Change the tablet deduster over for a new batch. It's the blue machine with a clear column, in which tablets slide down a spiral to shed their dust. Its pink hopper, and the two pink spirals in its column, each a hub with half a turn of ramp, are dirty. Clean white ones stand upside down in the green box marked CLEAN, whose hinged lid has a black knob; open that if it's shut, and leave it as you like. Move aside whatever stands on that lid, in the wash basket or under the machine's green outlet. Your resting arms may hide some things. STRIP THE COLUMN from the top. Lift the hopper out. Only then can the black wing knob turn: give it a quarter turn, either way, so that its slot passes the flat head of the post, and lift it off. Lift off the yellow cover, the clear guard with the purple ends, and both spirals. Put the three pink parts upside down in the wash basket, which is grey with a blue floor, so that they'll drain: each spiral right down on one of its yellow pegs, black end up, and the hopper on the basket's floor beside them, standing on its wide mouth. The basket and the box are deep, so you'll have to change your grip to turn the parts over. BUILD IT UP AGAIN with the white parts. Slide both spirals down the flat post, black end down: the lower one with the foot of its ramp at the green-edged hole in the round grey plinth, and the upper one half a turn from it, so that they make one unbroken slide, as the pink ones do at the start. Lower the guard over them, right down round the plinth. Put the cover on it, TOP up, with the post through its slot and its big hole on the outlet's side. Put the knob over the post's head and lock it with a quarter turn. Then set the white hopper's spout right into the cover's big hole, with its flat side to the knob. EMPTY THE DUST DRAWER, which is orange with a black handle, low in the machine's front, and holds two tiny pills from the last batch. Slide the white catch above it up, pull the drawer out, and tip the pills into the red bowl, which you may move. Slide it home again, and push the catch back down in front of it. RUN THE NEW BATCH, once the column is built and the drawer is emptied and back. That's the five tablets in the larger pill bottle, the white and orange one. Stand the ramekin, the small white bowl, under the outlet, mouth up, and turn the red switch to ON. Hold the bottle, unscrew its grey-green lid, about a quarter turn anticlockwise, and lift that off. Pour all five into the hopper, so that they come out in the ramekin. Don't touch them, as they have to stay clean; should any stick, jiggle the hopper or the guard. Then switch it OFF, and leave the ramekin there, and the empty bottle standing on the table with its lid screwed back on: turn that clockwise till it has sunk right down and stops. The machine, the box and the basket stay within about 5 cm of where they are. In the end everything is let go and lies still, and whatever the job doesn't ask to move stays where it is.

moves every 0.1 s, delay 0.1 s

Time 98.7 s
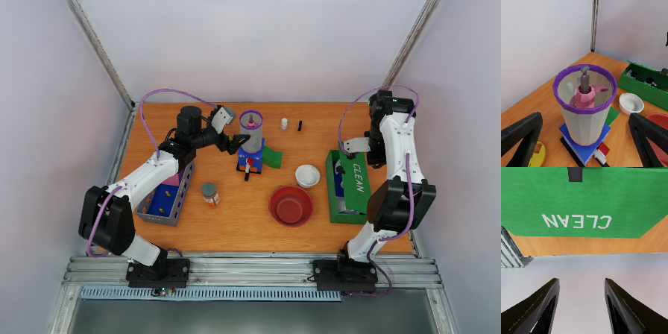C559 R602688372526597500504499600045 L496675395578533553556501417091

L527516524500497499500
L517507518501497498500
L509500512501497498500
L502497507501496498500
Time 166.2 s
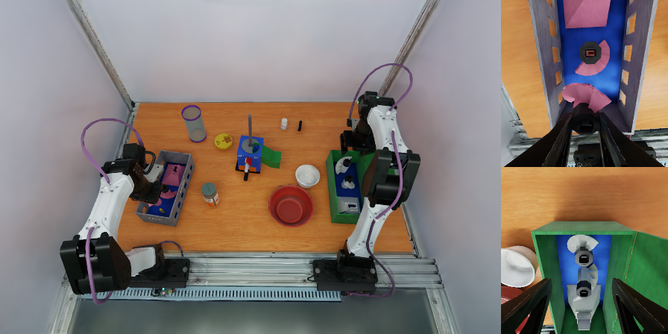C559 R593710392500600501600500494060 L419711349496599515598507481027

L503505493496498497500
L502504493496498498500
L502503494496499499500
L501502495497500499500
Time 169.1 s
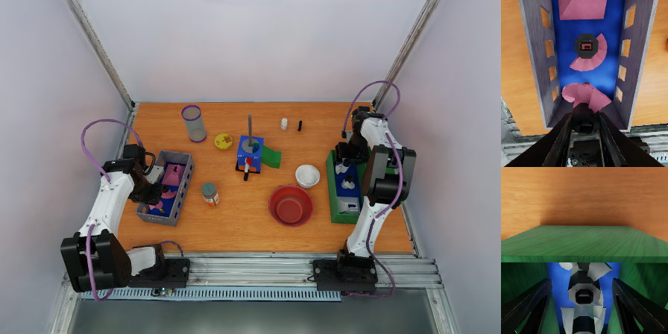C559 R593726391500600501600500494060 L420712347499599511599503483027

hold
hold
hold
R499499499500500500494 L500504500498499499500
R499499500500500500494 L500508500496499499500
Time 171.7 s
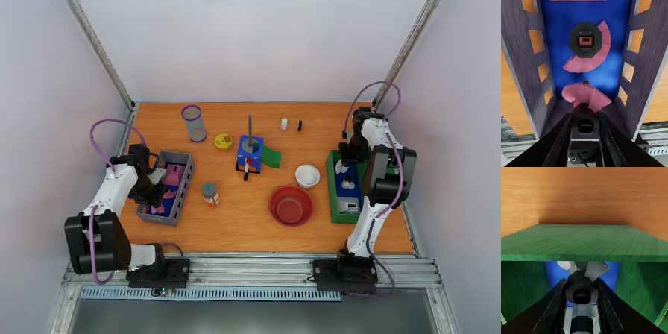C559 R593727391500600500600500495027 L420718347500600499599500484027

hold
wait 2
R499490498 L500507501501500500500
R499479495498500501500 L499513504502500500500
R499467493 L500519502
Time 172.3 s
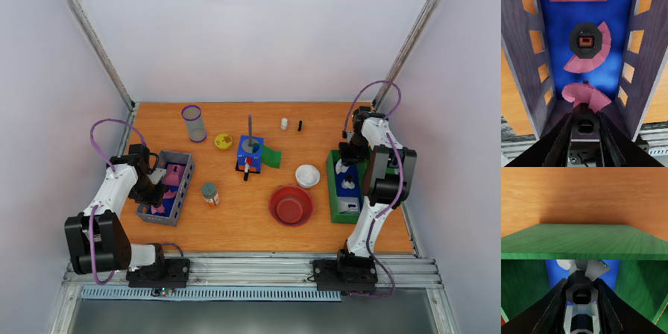C559 R593726391500600500600500495027 L420718347500600499599500484027

R498459492497500501500 L500522500
R498446490 L501516501
R498433489 L500509501
R499434493500500500500 L500504501
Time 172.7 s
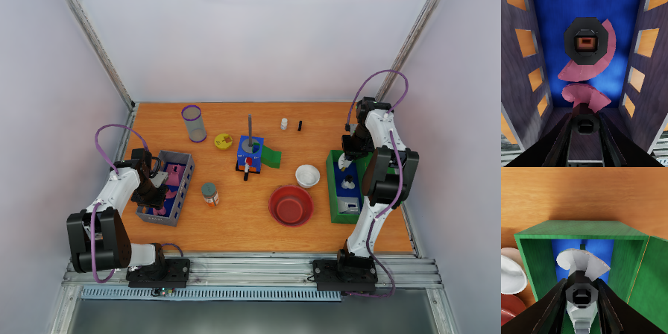C559 R593713392500600499600500495027 L420724347500600500599500484027

R499443494501500500500 L500502500
R498469491 L500502500
R498489490495500501500 L501503500
R498503491494500501500 L500502500
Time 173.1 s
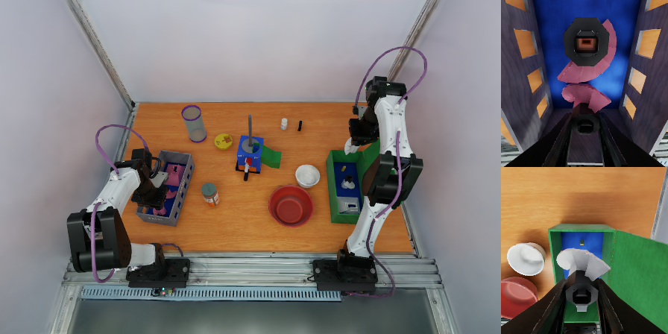C559 R593695393501600505600499495027 L420724347500600500599500484027

R498507494495500501500
R499507498497500501500
R499507500
R499506500
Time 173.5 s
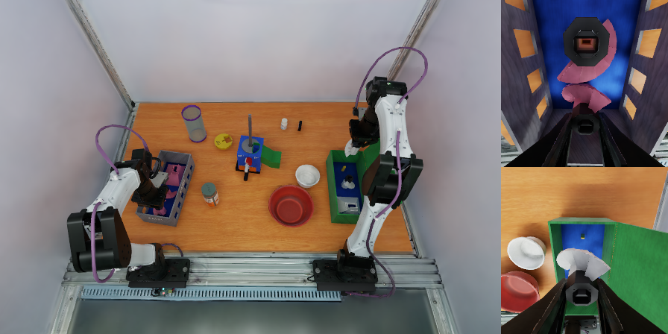C559 R593695391500600502600500495027 L420724347500600500599500484027

R499505500
R500503500
hold
hold
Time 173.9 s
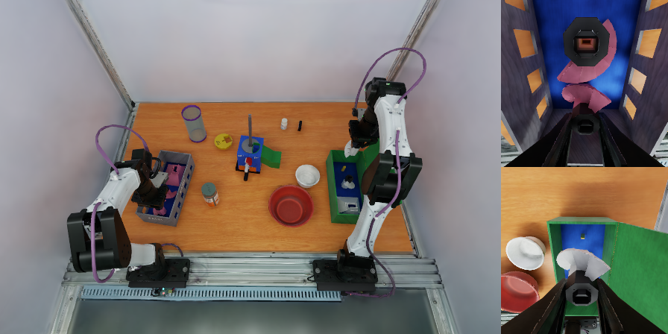C559 R593696391500600501600500495027 L420724347500600500599500484027

R490497501506491500500 L501501500501500500524
R480493501513481500500 L501501500501500500523
R463485497521468499500 L501501499500500500518
R448469496531459499500 L500498497499500500500
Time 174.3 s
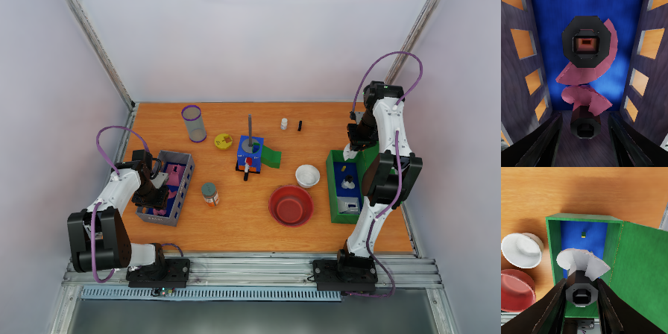C559 R592699389500600500600500502027 L420725347500600501599500484048

R439457497538453499500 L500484495498499500500
R437456497540451499500 L501470493497497500500
R439461499539452498500 L510447499506491500528
R439467499538452497500 L519429506515484500528
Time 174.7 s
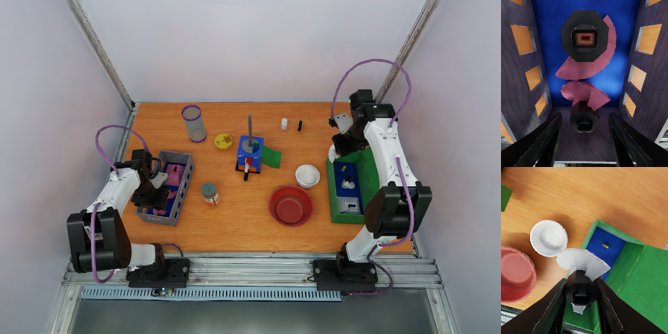C559 R575691382495596526590494542027 L420722347500600500599500484054

R438467500538453496500 L537429510527476495518
R437465499540453497500 L549436510534469490500
R436461498542454497500 L555448508535467480500
R435459497543455497500 L555452512536466472500
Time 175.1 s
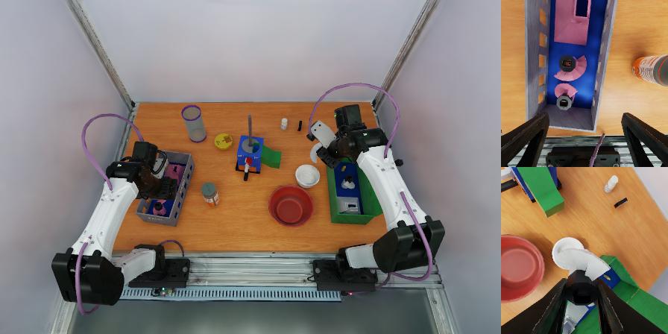C559 R558685377481586547563474573027 L432702350503595530600498498076

R434457496545456497500 L552456516533467464500
R433455495546457498500 L553455519531470458500
R434454494548459499500 L554452521527475452500
R433451492550460500500 L554448522525478447500
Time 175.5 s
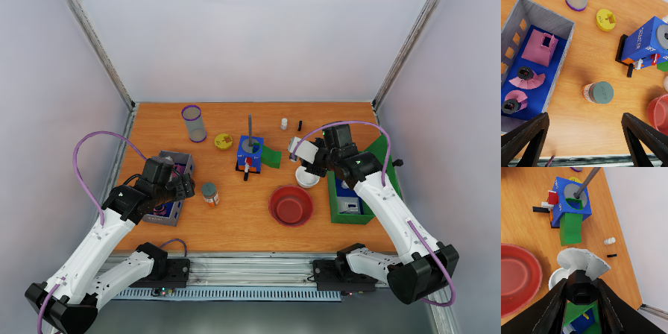C559 R540679372460569560527446580027 L450691351520578559593466512076

R432448490553462502500 L552445521521483443500
R432445488554463503500 L553442520518488441500
R433443485555465505500 L552440517514494438500
R434441483556467507500 L551437515512498437500
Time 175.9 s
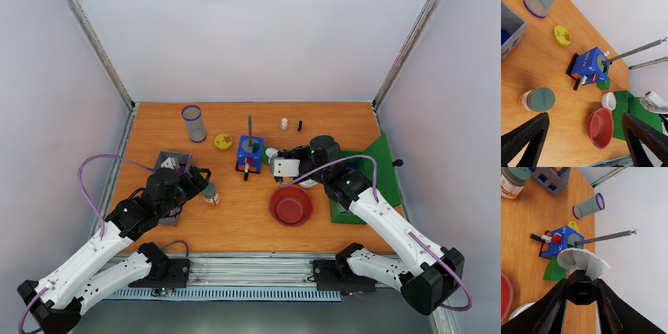C559 R522674368438547562497419558027 L466681354543551575565426513076

R443449484549472508500 L550438511509503437500
R452458485540477508500 L550437507507508438500
R469466491529486508500 L543448506504510449500
R482470493520491508500 L535458505502510459500
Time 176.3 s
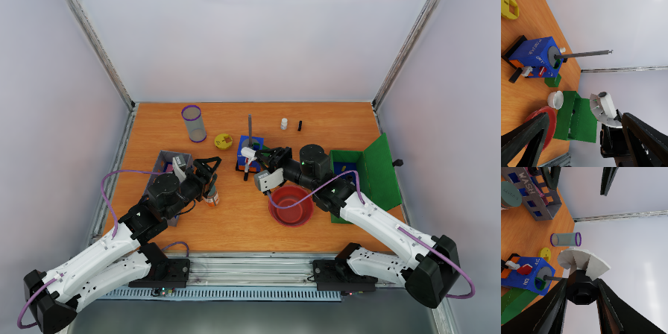C559 R506667364421525556486404524027 L479672357561519577519402509076

R491473495514495508500 L523467501502508472500
R494476496510496507500 L513472498503505481500
R495479496508497506500 L506472496504504487500
R496482496507497506500 L505479496504503491500
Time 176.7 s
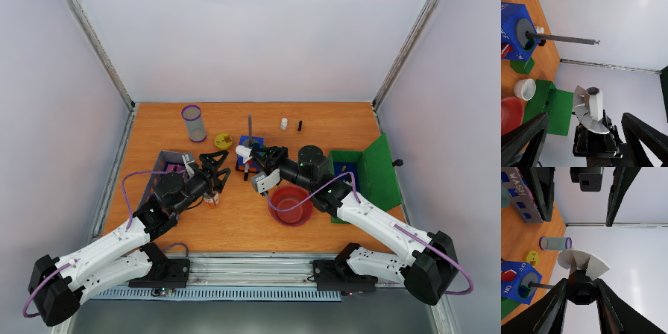C559 R503665363418519554487402515027 L485668359567507574497401511076

R496483496506498506500 L504484497503502494500
R497486497505498505500 L503485498503502495500
R498489497504499504500 L503488498503502496500
R500492499502500502500 L502491499502501497500
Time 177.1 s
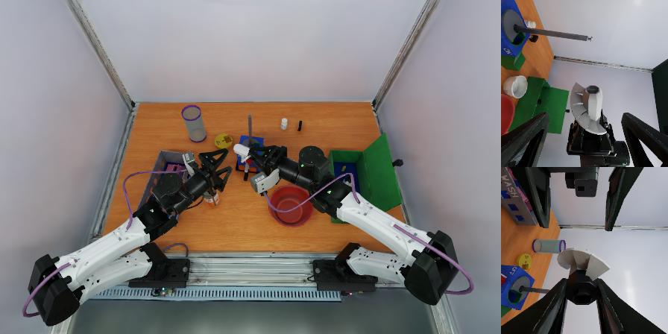C559 R502662362416514553490401510027 L486665359568502573493401510076

R501496499 L501494499
R501498500 L500497500
R502499500
hold
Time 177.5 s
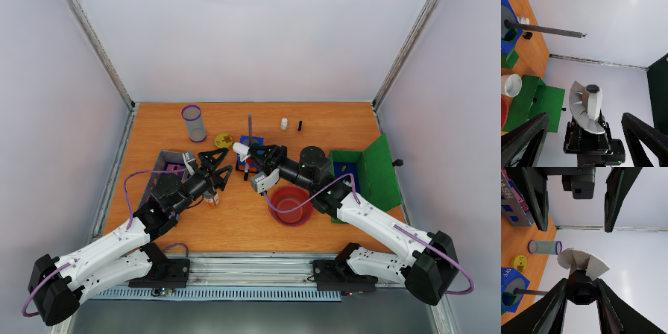C559 R502660362416512553492401509027 L487664358569499572491401508076

hold
hold
R501502501
R501502501
R500502501
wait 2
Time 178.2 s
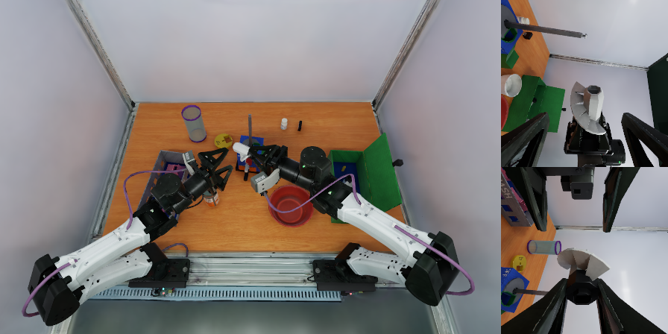C559 R502660362416511553492401508027 L487664358569499572491401508076

hold
hold
hold
hold
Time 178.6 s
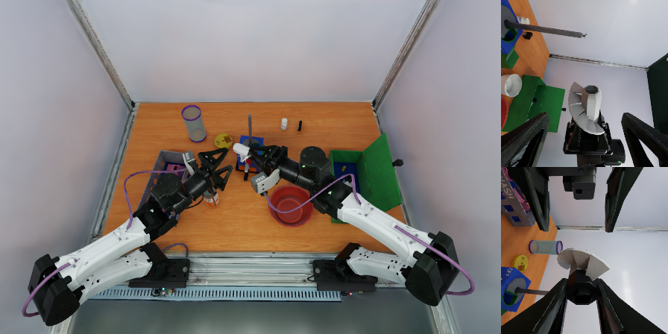C559 R502661362416512553491401509027 L487663358569499572491401508076

hold
hold
hold
hold
hold
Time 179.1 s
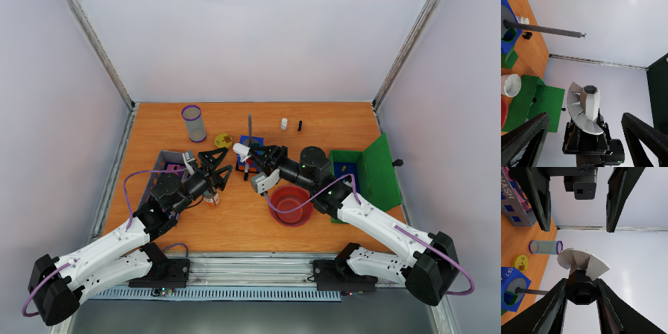C559 R502661362416512553491401509027 L487663358569499572491401508076

hold
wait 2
R494499498
R489499495500500499500
R483498489
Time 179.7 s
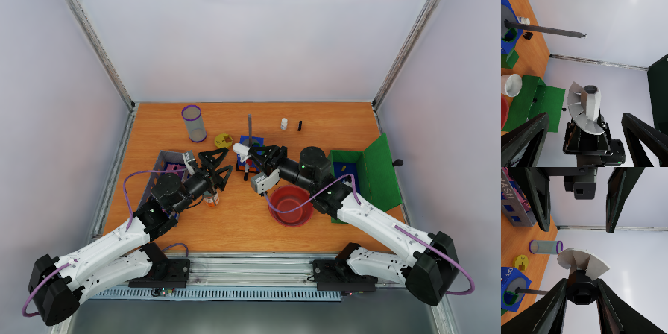C559 R501661361416513553491401509027 L487663358569500572491401508076

R481496487
R481495485500500500500
R482496484
R489496491
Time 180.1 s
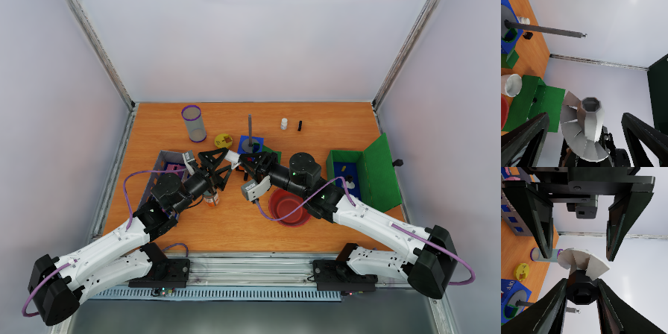C559 R495661356414514550489401509027 L487663358569500572491401508076

R496497497
R501496504499503501500
R502496505
R502496503
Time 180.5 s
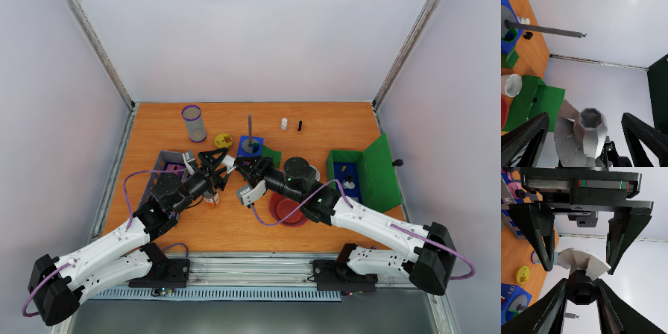C559 R492661353415514550488401508027 L487663358569500572491401508076

R501496503
R501497502
R501497502
hold
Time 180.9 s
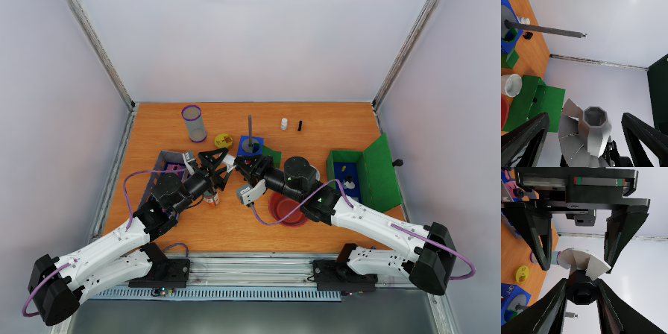C559 R492660354415514551489401508027 L487663358569500572491401508076

hold
hold
L500500500500500500494
L500500500500500500494
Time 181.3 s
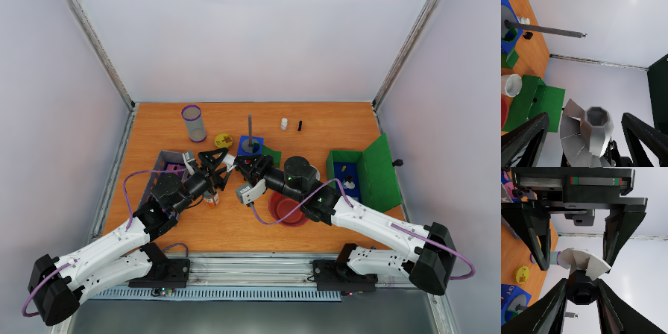C559 R492660354415514551489401509027 L487663358569500572491401508076

L500500500500500500489
L500500500500500500489
L500500500500500500489
L500500500500500500489
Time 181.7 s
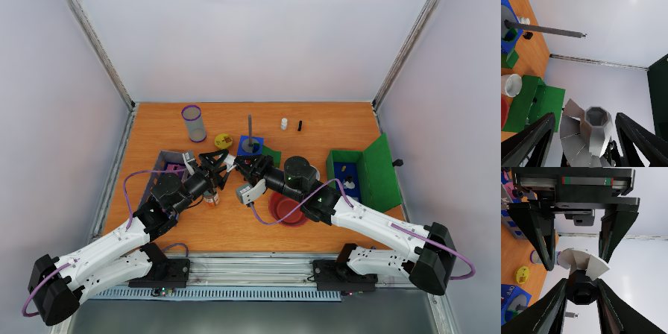C559 R492660354415514551489401509027 L487663358569500572491401508062

L500500500500500500489
L500500500500500500489
L500500500500500500489
L500500500500500500489
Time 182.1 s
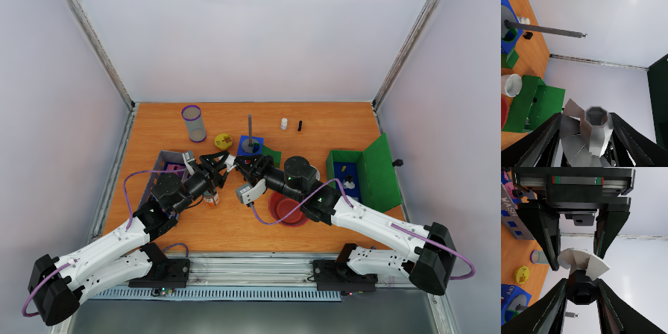C559 R492660354415514551489401509027 L487663358569500572491401508047

L500500500500500500489
L500500500500500500494
L500500500500500500494
L500500500500500500494
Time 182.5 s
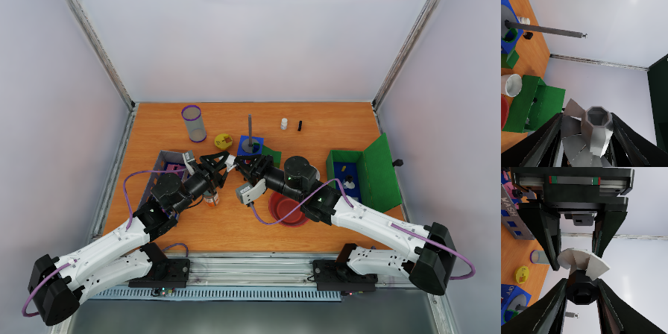C559 R492660354415514551489401509027 L487663358569500572491401508045

L500500500500500500504
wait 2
R500501500500500500540
R500501500500500500540
R500501500500500500532
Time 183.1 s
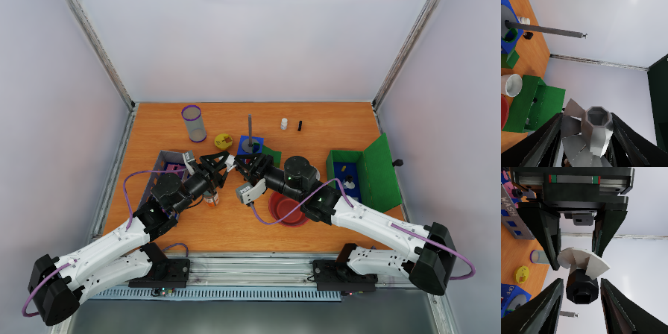C559 R493660354415514551489401509050 L487664358569500572491401509045

R499501499500499500505
R499501499
hold
hold
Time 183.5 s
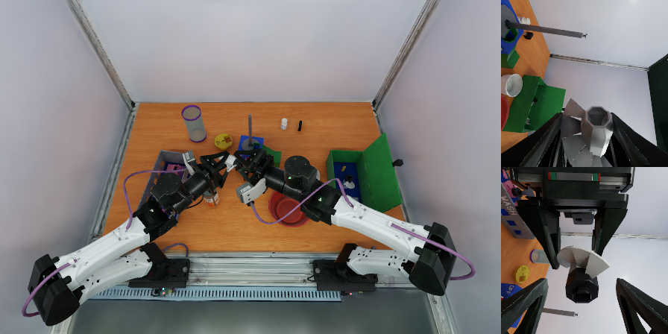C559 R493660354415514551490401509068 L487664358569500572491401509045

hold
L501500499501501500500
L502500499
R499501499 L492501509503499505500
R499502499 L482502518506496510500
R512500492496499502500 L486496529513490523500
R524499486493499505500 L496489535519485535500
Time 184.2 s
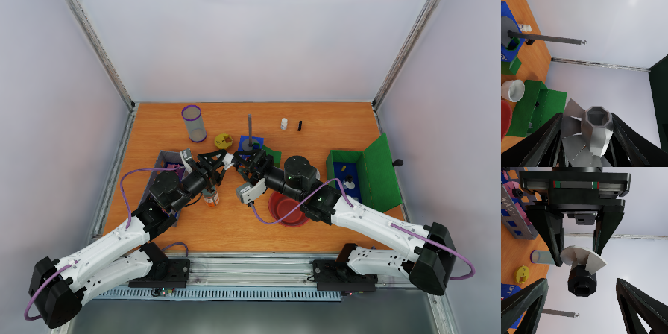C559 R492660354415514551489401509068 L483664362566501575495400505045

R539501493480500515500 L511483534521486544500
R548507502468501523500 L514484533522484549500
R546518516458501527500 L510486534521483552500
R539524522453499529500 L507489534520483554500
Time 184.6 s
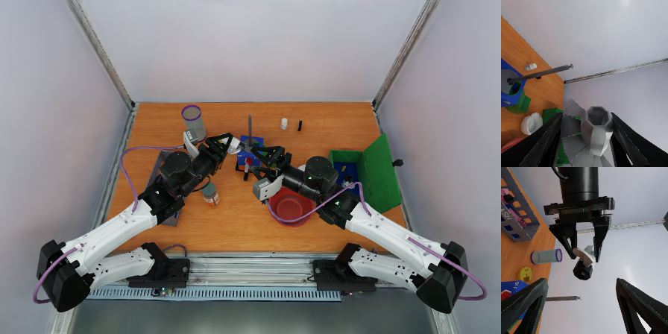C559 R505657355415507553506403523068 L488656372556507582531406487045

R533524523452496532500 L506490534517484556500
R533520522453495534500 L505490533516484557500
R533519522453495535500 L506490532514486558500
R533518522454494535500 L506491531512487558500
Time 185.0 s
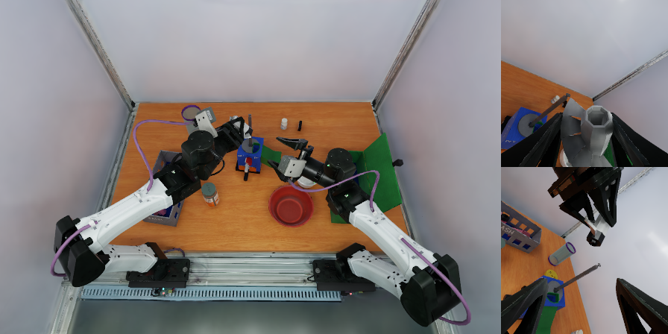C559 R519663367417505555535427559068 L493649382540514591572435478045

R533517523454494535500 L506493532510488556500
R535518524454494534500 L507494532508489554500
R530518521461495528500 L507503532505491542500
R526518517467496523500 L506511533503494531500
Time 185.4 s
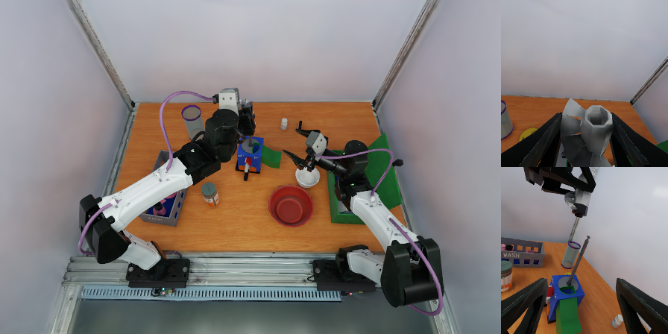C559 R533668379417501556554471579068 L498643393523517596596478481045

R512512506479496515500 L502521530501496520500
R503506499488496509500 L500525529499497512500
R498502494494497505500 L496516522500497506500
R497502494496498503500 L498505513
